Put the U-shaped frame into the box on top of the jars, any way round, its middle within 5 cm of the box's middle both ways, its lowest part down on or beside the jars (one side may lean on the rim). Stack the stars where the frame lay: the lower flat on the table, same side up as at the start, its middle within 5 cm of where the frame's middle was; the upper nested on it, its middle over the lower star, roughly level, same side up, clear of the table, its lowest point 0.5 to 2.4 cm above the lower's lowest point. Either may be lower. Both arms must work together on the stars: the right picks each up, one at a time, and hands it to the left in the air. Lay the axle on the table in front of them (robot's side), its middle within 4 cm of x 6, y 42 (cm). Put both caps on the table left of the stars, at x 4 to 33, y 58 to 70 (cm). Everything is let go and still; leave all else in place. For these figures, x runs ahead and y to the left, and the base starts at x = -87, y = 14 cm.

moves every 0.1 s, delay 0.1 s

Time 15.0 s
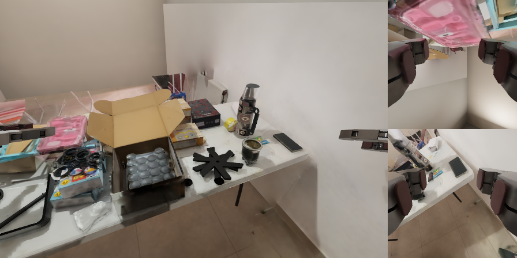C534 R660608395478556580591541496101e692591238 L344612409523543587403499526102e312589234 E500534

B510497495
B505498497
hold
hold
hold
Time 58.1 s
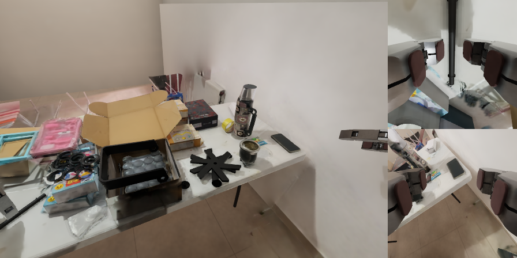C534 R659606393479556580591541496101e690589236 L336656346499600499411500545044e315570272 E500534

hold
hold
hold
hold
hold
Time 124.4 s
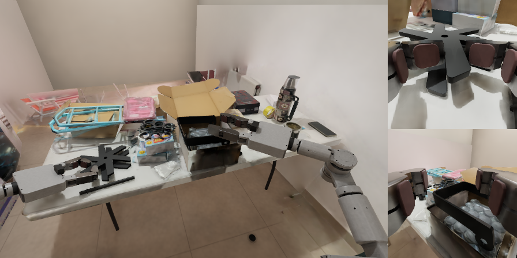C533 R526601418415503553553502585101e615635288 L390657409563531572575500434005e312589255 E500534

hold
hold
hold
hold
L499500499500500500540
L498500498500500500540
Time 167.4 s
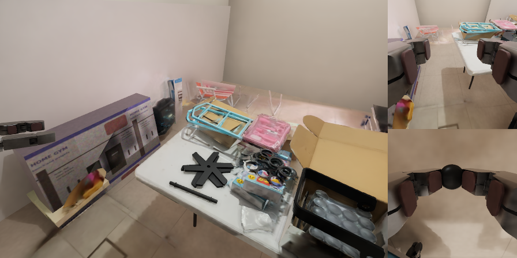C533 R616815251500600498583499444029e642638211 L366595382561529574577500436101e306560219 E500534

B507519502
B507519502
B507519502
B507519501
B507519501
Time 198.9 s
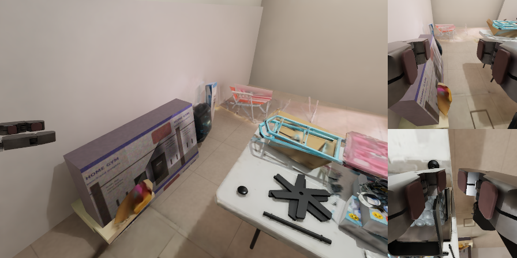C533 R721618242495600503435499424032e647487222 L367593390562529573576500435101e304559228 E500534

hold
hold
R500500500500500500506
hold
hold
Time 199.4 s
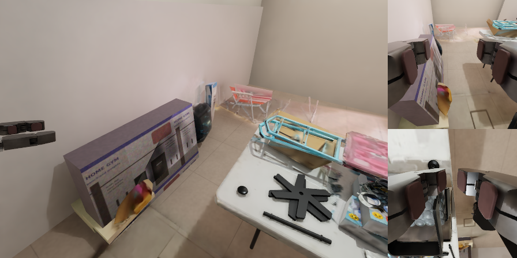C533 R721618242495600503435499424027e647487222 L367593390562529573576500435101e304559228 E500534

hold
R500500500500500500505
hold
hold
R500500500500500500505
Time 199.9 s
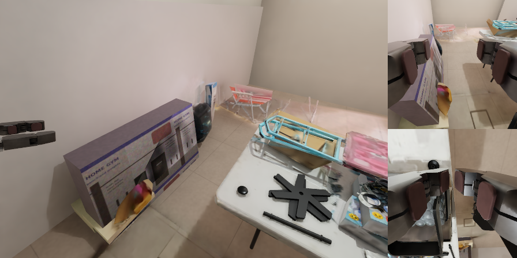C533 R721618242495600503435499424027e647487222 L367593390562529573576500435101e304559228 E500534

hold
hold
hold
R500500500500500500507
hold
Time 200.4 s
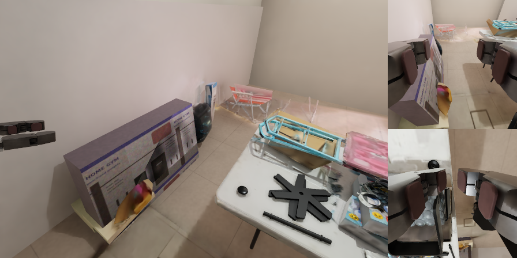C533 R721618242495600503435499424032e647487222 L367593390562529573576500435101e304559228 E500534

hold
hold
R500500500500500500505
hold
hold
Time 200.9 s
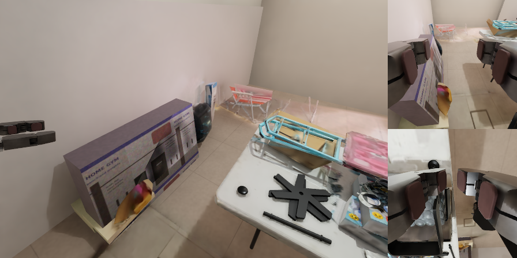C533 R721618242495600503435499424027e647487222 L367593390562529573576500435101e304559228 E500534

hold
R500500500500500500505
hold
hold
R500500500500500500505
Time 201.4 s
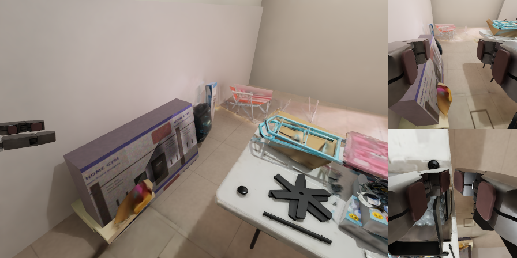C533 R721618242495600503435499424025e647487222 L367593390562529573576500435101e304559228 E500534

R500500500500500500505
hold
hold
R500500500500500500506
hold
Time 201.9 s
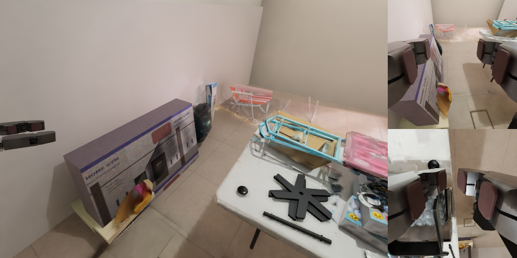C533 R721618242495600503435499424031e647487222 L367593390562529573576500435101e304559228 E500534

hold
hold
R499500500500500500506
hold
hold
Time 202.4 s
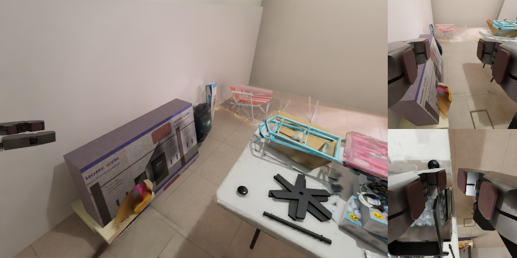C533 R721618242495600503435499424027e647487222 L367593390562529573576500435101e304559228 E500534

hold
R500500500500500500506
hold
hold
hold
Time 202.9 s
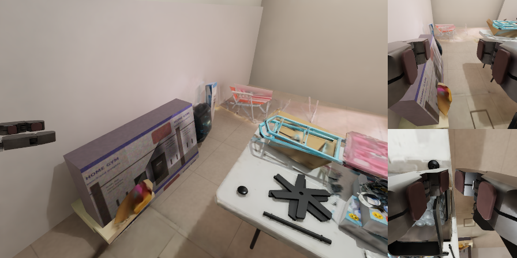C533 R721618242495600503435499424024e647487222 L367593390562529573576500435101e304559228 E500534

R500500500500500500505
hold
R503505503500500500540
R506509506500500500540
R506510506500500500540
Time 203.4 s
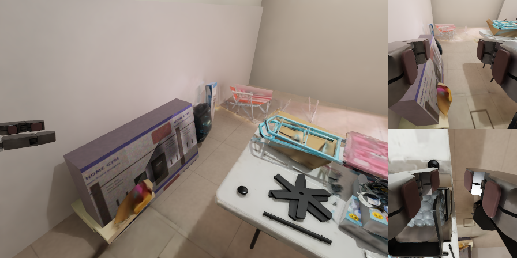C533 R721620242495600503435499424063e648488222 L367593390562529573576500435101e304559228 E500534

R506511506500500500535
R505509505500500500514
R505509505
R506510506
R506510507
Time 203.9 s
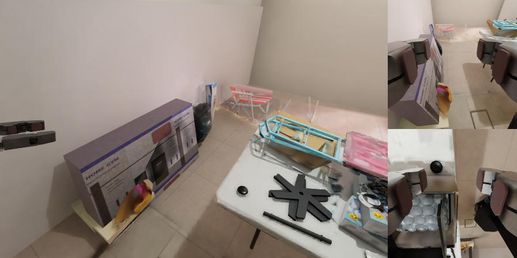C533 R724625245495600503435499424101e652491224 L367593390562529573576500435101e304559228 E500534

R507510507
R506511506
R504509505
R504507505
R505507504
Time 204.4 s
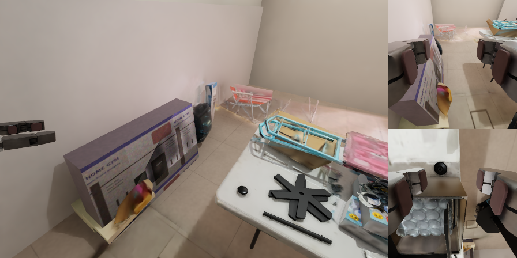C533 R727630248495600503435499424101e656493226 L367593390562529573576500435101e304559228 E500534

R505508504
R504507504
R503506504
R503506504
R503505503
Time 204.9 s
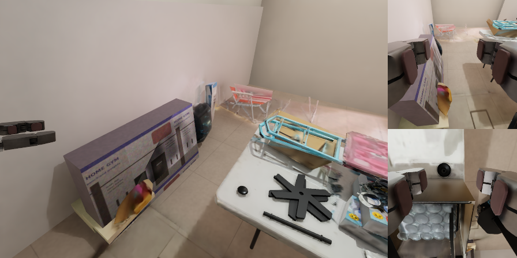C533 R729633250495600503435499424101e659496227 L367593390562529573576500435101e304559228 E500534

R503504503
R502504502
R502504502
R502503502
R502503502
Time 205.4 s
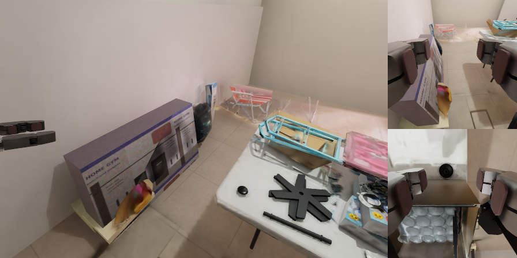C533 R731636252495600503435499424101e661497228 L367593390562529573576500435101e304559228 E500534

R502503502
R501503502
R501502501
R501502501
R501502501
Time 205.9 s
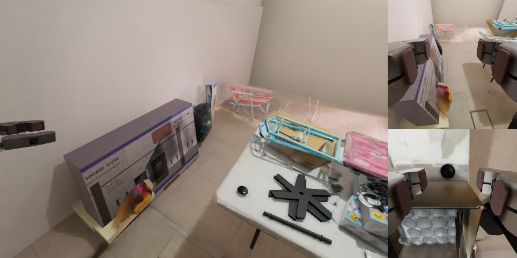C533 R732637253495600503435499424101e662498229 L367593390562529573576500435101e304559228 E500534

R501502502
R501502502
R501502501
R502503501
R502502502
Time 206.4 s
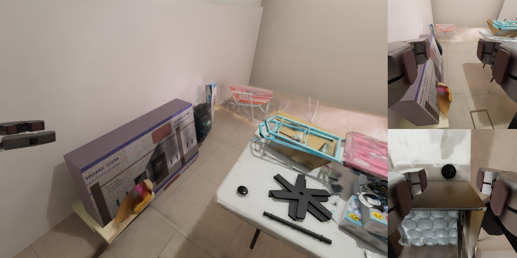C533 R732638253495600503435499424101e663499229 L367593390562529573576500435101e304559228 E500534

R501502501
R501502501
hold
hold
hold
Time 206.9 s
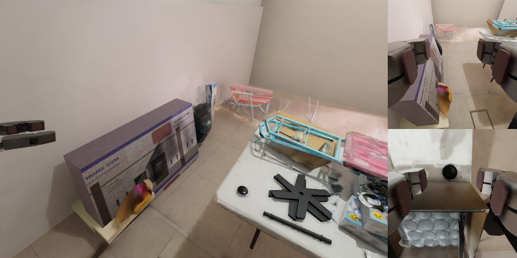C533 R733639254495600503435499424101e664501229 L367593390562529573576500435101e304559228 E500534

hold
R501524501e508510497
R499568506e523529491
R493575513e525533491
R493537511e513518496
R497507504
hold
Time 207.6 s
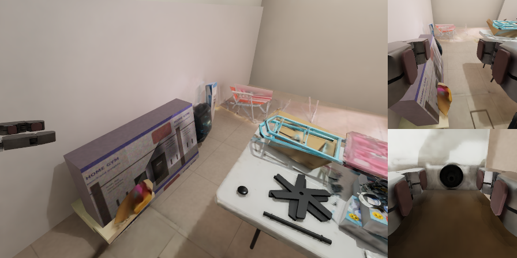C533 R731662257494600502435498424101e671510227 L367593390562529573576500435101e304559228 E500534

hold
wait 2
R500502500500500500460
R500503500500500500460
R500502499500500500477
R500502499500500500484
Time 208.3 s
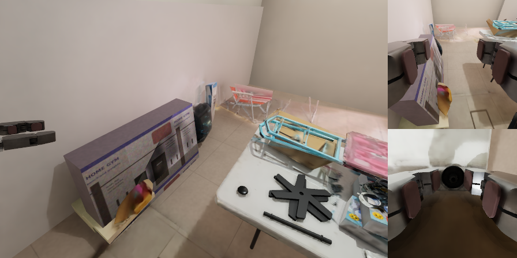C533 R732662257495600503435499424042e671510227 L367593390562529573576500435101e304559228 E500534

R500503499500500500507
R500502500
R500502500
R499503500
R499502500
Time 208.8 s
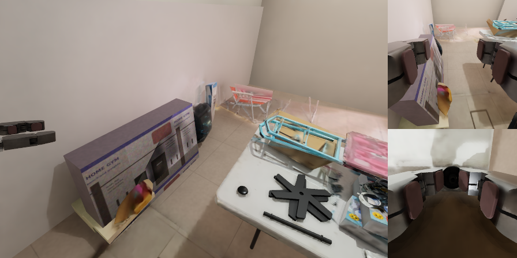C533 R733662257496600503435499424036e671510227 L367593390562529573576500435101e304559228 E500534

hold
hold
hold
hold
hold
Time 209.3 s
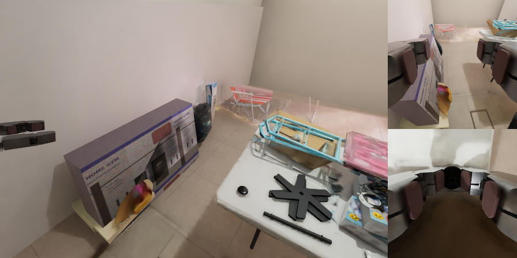C533 R733663257496600503435499424038e671510227 L367593390562529573576500435101e304559228 E500534

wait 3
R500501500500500500493
R500502500500500500493
R500501500500500500507
hold
hold
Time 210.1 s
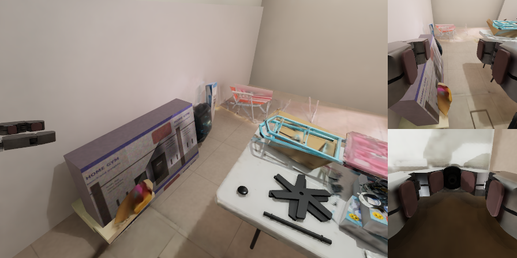C533 R733663257496600503435499424025e672510227 L367593390562529573576500435101e304559228 E500534

hold
hold
hold
R500500500500500500531
R500500500500500500531
R500499500500500500508
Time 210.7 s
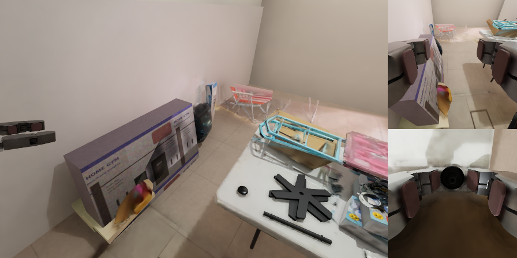C533 R733663257496600503435499424057e672510227 L367593390562529573576500435101e304559228 E500534

R500498500
hold
hold
hold
hold
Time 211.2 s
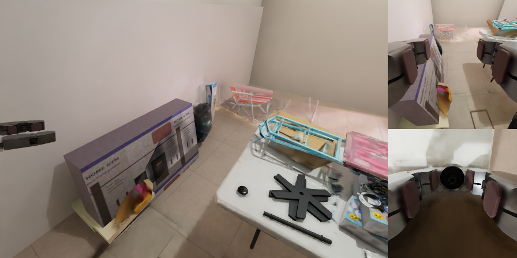C533 R733663257496600503435499424061e672510227 L367593390562529573576500435101e304559228 E500534

hold
hold
hold
hold
hold
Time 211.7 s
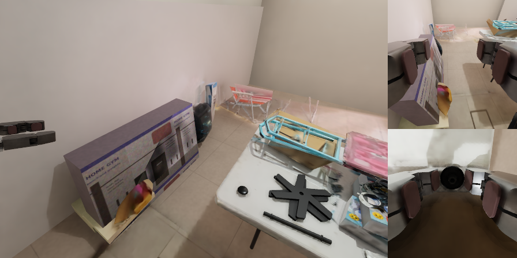C533 R733663257496600503435499424059e672510227 L367593390562529573576500435101e304559228 E500534

hold
hold
hold
hold
hold
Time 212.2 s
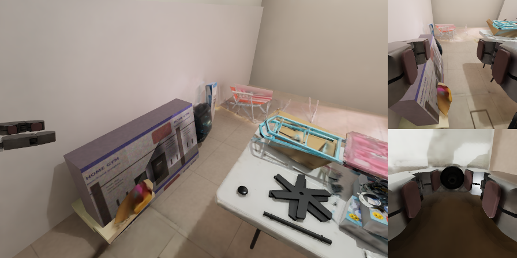C533 R733663257496600503435499424057e672510227 L367593390562529573576500435101e304559228 E500534

R500501500500500500483
R500501500500500500481
hold
R500501500500500500506
R500501500500500500506
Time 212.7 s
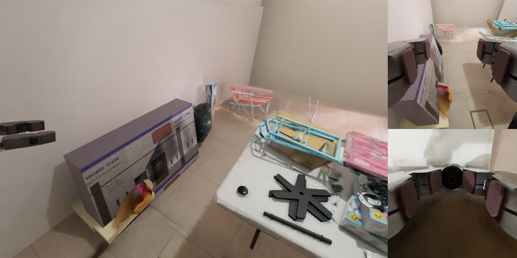C533 R733663257496600503435499424037e672510227 L367593390562529573576500435101e304559228 E500534

hold
hold
hold
hold
R500501500500500500493
R500501500500500500493
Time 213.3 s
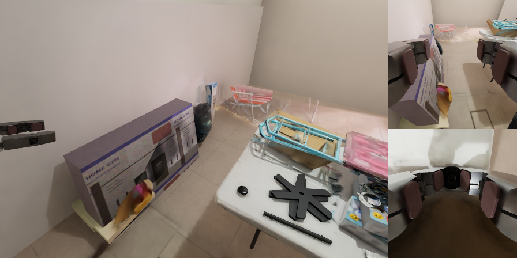C533 R733663257496600503435499424035e672510227 L367593390562529573576500435101e304559228 E500534

R500501500500500500507
R500501500
R500501500500500500505
R500501500500500500506
R500501500500500500505
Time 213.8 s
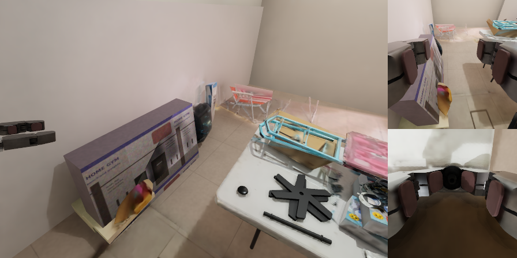C533 R733663257495600503435499424024e672510227 L367593390562529573576500435101e304559228 E500534

R500500500500500500505
R500500500500500500505
hold
hold
R500500500500500500505
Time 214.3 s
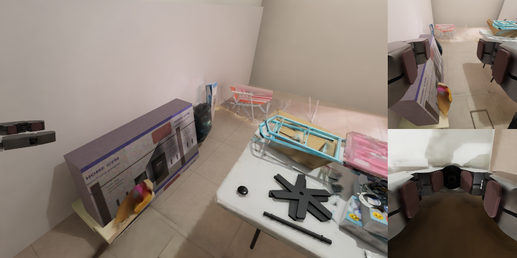C533 R733663257496600503435499424029e672510227 L367593390562529573576500435101e304559228 E500534

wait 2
R500500500500500500505
hold
R500498500
R500496500
R501493500
R501490500
R502488499
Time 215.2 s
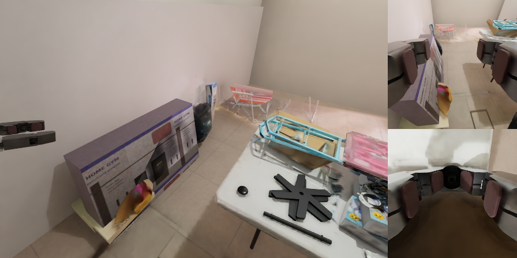C533 R732662257495600503435499424029e671510227 L367593390562529573576500435101e304559228 E500534

R503486499
R502492499
R502498500
hold
hold
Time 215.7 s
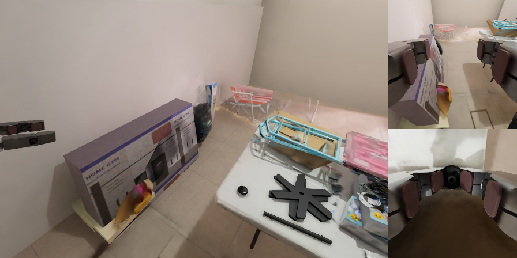C533 R733658256495600502435499424029e669507226 L367593390562529573576500435101e304559228 E500534

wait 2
R498487496e494492498
R492457485e479476492
R484426473499499499500e462461485
R476413467e451457482
R476420470501501499500e451463482
R479449480e467478488
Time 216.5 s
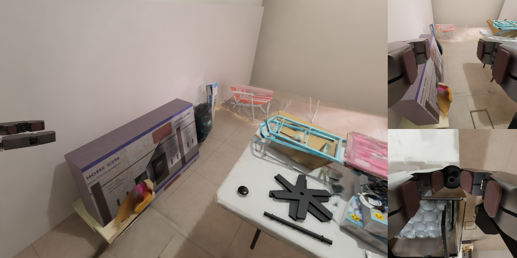C533 R724628245495600502436498423029e655494221 L367593390562529573576500435101e304559228 E500534

R494479491e485491495
R499496498
hold
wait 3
R497492511501496499500e493494504
R486473541503486496500e475481512
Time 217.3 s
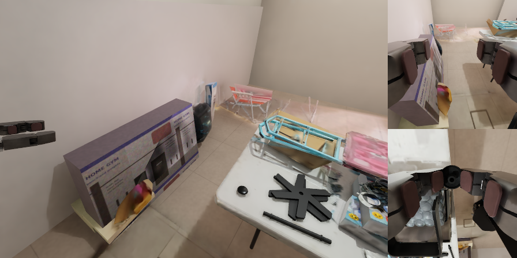C533 R720618242496600503436500423029e645487220 L367593390562529573576500435101e304559228 E500534

R467455575505473492500e451468523
R443448599504462490500e432462534
R417457605500456490500e419466542
R397480596496453492500e417476546
R394501571493457494500e421487544
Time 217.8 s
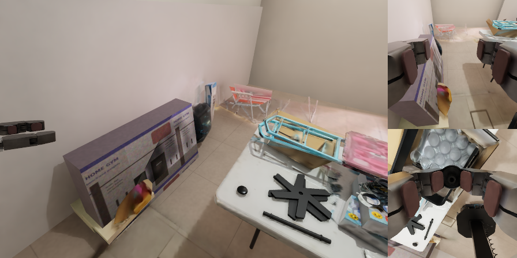C533 R691598288505599509496509401029e618474233 L367593390562529573576500435101e304559228 E500534

R410516543492466497500e436496536
R443516520494479499500e462501522
R479507505497493499500e484501508
R496501500
hold
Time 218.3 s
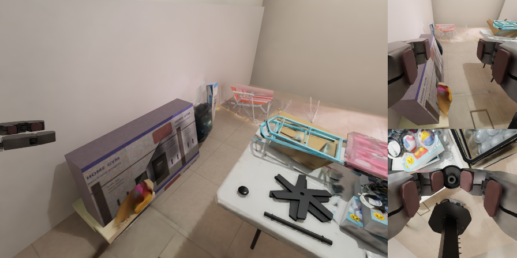C533 R658603304505600502538500408029e594471248 L367593390562529573576500435101e304559228 E500534

hold
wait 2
R501499512500496498500e498501506
R499497545500484494500e491503523
R486498586500469490500e483507543
R460508618500458489500e477514558
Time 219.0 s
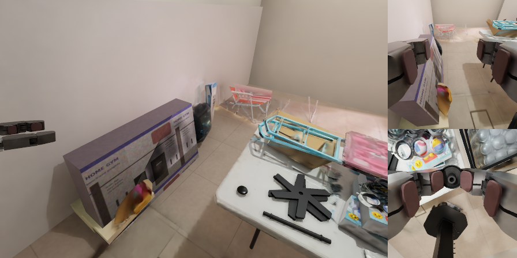C533 R658602318512599504554497416029e591472254 L367593390562529573576500435101e304559228 E500534

R423524636501450492500e474522566
R384543634501447497500e473529568
R424531572500471499500e485519539
R413539554499473502500e486522536
R369549568501462506500e482530544
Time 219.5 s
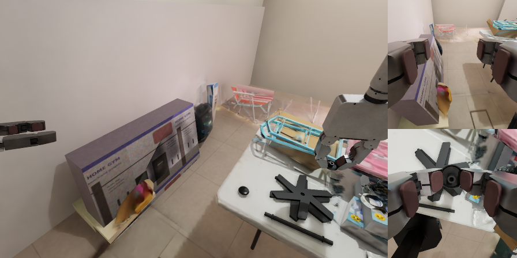C533 R618615377513598518597492477029e580482282 L367593390562529573576500435101e304559228 E500534

R367549550501467508500e483530538
R415531523501481506500e490519522
R468514505500493502500e496508509
R494502501
hold
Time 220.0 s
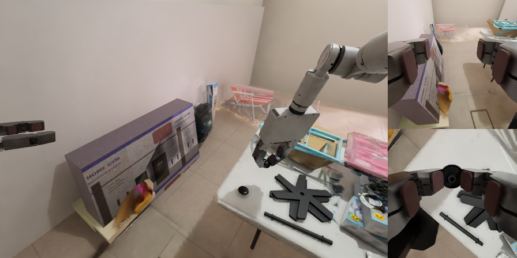C533 R573632394496598521599500517029e574492296 L366593390562529573576500435101e304559228 E500534

hold
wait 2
R499509504e500505507
R494531514e500518521
R488555523e500533535
R483569524e500542540
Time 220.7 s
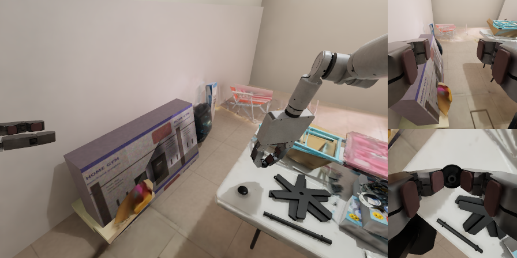C533 R572639400497598522599499517029e574497300 L367593390562529573576500435101e304559228 E500534

R482566518e500542535
R487546509e500530523
R495520501e500513510
R499504499
hold
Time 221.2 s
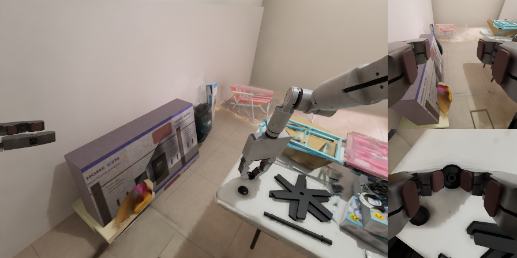C533 R566663406497598520599500517029e574511313 L366593390562529573576500435101e304559228 E500534

hold
hold
R500500500500500500540
R500499500500500500540
R500498500500500500540
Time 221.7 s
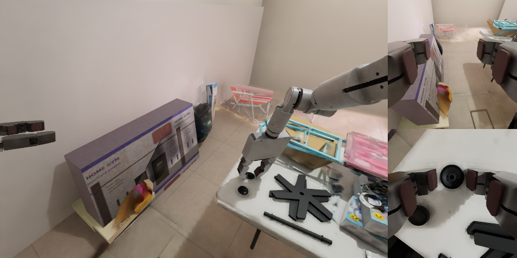C533 R566663406497598521599500517060e574511313 L366593390562529573576500435101e304559228 E500534

R500498500500500500536
R500498500500500500517
R500497500e508498501
Re508498501
hold
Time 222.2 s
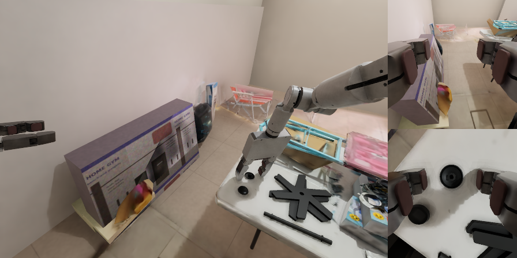C533 R566662406497598520599500517101e575510313 L366593390562529573576500435101e304559228 E500534

hold
hold
R500474499e501489492
R501426494e501467475
R502417494e501465470
R501457498e501483485
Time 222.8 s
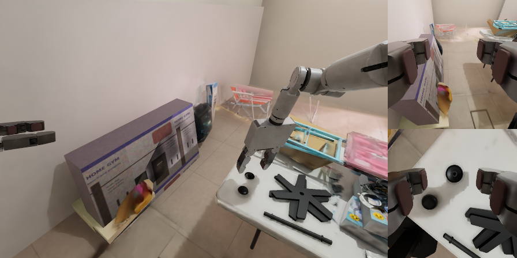C533 R565643405496598521598500517101e576503308 L366593390562529573576500435101e304559228 E500534

R501490502
hold
hold
hold
hold
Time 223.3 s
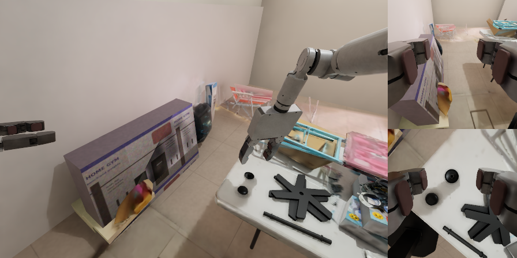C533 R566635405497597522599500517101e576499304 L366593390562529573576500435101e304559228 E500534

hold
hold
hold
hold
hold
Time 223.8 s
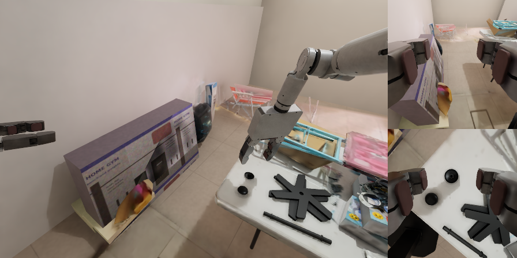C533 R566635405497597522599500517101e576499304 L366593390562529573576500435101e304559228 E500534

hold
hold
hold
hold
hold
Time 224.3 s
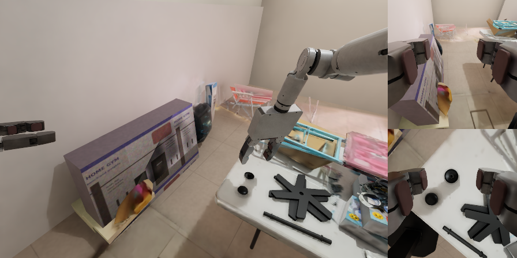C533 R566635405497597522599500517101e576499304 L366593390562529573576500435101e304559228 E500534

done
